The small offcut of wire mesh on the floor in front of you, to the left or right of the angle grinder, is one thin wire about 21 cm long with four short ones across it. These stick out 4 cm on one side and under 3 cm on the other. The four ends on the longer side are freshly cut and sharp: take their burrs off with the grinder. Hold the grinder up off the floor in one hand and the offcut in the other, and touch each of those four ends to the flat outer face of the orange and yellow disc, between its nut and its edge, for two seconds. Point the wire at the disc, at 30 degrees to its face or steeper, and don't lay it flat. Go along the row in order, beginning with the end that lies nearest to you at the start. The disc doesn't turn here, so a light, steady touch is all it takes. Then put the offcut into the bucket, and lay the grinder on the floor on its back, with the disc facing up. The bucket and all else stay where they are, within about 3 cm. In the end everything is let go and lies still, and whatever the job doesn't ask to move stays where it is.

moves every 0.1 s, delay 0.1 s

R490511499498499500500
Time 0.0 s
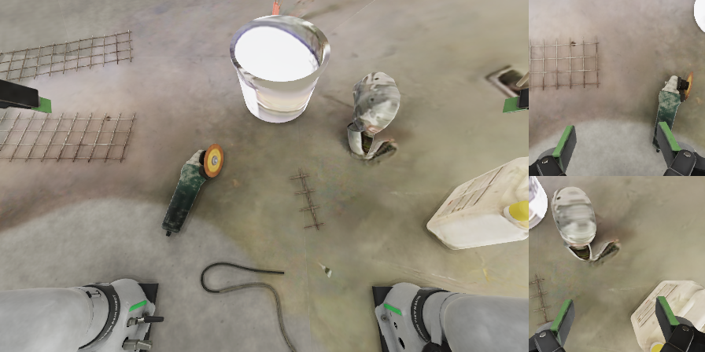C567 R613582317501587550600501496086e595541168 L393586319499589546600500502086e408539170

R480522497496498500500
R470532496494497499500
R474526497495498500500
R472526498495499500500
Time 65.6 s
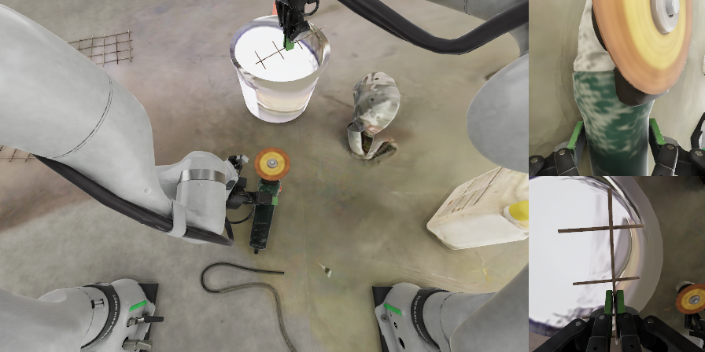C567 R515611394501600500543500410003e574544289 L504675304572568511569430481067e425527270

L496504494
R498511510502500501498 L496503494499501501515
R495521520504500502498 L496501494499501501515
R493525525505500503498 L496501494499501501515
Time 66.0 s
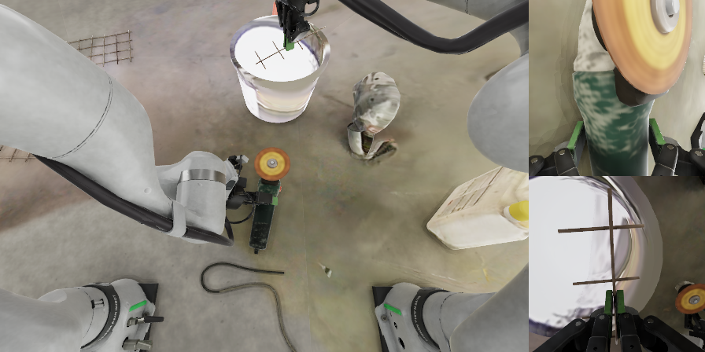C567 R515611394501600500543500410003e574544289 L504675304572568511569430480070e425527270

R491535530506501503498 L495502496499500502509
R490542531506501503498 L495504500
R490542530506501503498 L496506501498498502500
R491545526505500502498 L496507502497498502500
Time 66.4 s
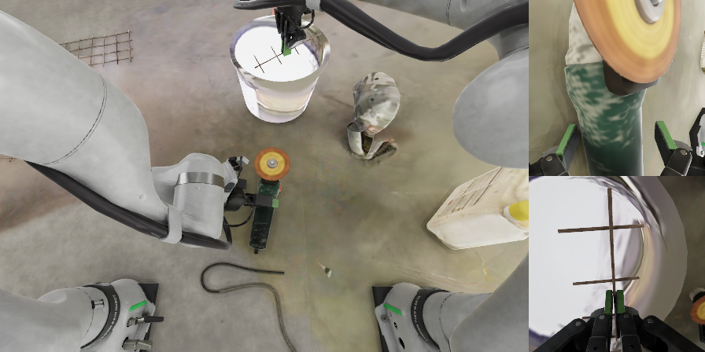C567 R513620399499600503543503410003e573548292 L504673302573568510568430478082e425526268

R492547522504500501498 L496508502497498502500
R493548520503500501498 L496508503497498502500
R492550518 L496508503
R492551518 L497507503
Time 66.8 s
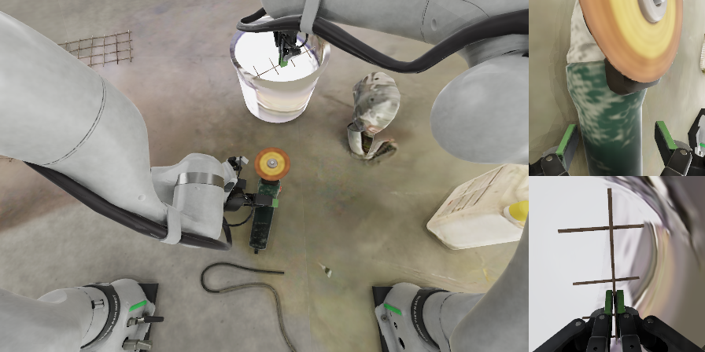C567 R512635403497600503542504410003e572554296 L503673302572569510569430480082e425525268

R492549517503500500498 L498506503
R492549516503500499498 L496502503
R492549516504500499498 L494497502
R492544516504500499498 L494493501
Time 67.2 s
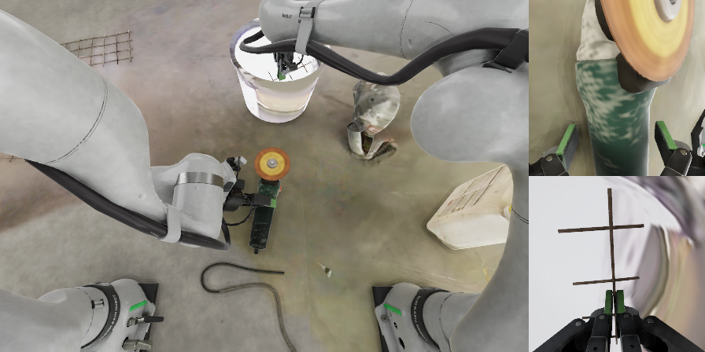C567 R512650404497600502542503409003e571561299 L501674302571570509570431481082e425526268

R493545515504500500498 L492490499
R493547514504500500498 L489486497
R494541514504500500498 L489485496
R494539513504500499498 L483477496
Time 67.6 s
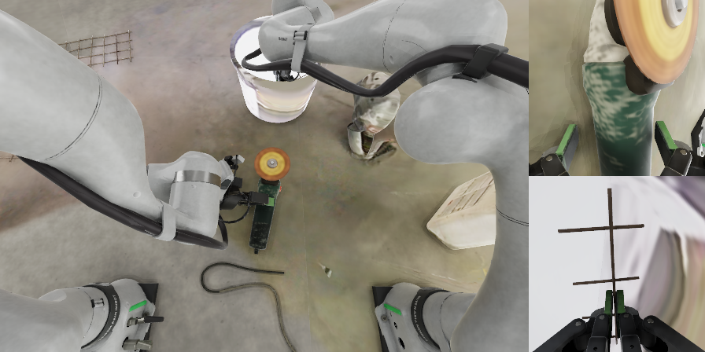C567 R512663405497600502542503409003e570566301 L499674303571570509570431482082e423525267

R494536513504500499498 L478470495
R494530513505499499498 L477460494
R494526513505499500498 L479452494
R495522513505499500498 L486444493503500498500
